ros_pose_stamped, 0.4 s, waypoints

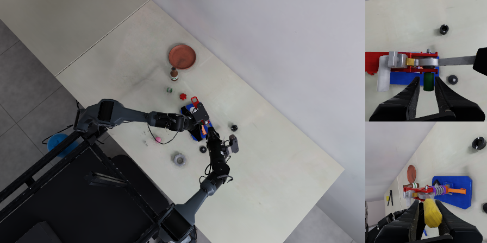R 378 -145 206, 52 65 -55, -19 -54 -82, 26. L 368 -71 170, 44 -13 -89, -29 -96 -1, 26. Camera 105 -255 1337, 18 20 -96, 73 -68 0
right_pose: {position: {x: 0.3777, y: -0.1446, z: 0.2063}, orientation: {x: -0.855, y: 0.210, z: -0.198, w: 0.431}}
right_gripper: {position: 0.0260}
left_pose: {position: {x: 0.3679, y: -0.0712, z: 0.1702}, orientation: {x: 0.960, y: -0.146, z: 0.235, w: 0.031}}
left_gripper: {position: 0.0256}

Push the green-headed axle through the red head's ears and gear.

right_pose: {position: {x: 0.3729, y: -0.1508, z: 0.2104}, orientation: {x: -0.855, y: 0.210, z: -0.198, w: 0.431}}
right_gripper: {position: 0.0245}
left_pose: {position: {x: 0.3531, y: -0.0675, z: 0.1938}, orientation: {x: 0.960, y: -0.147, z: 0.236, w: 0.032}}
left_gripper: {position: 0.0245}
